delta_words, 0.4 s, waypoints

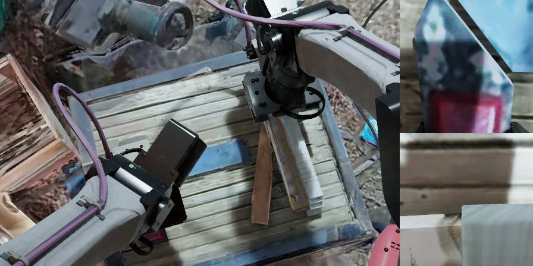R 117 782 309, -3 100 1, 97 3 25, 46. L -80 780 148, -7 99 14, 96 2 29, 41. Camera 799, 0 95 33, 100 0 0

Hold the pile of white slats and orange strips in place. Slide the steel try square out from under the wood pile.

R down 6 tipaway 0 close 6 L down 4 near 3 tipnear 1 close 41
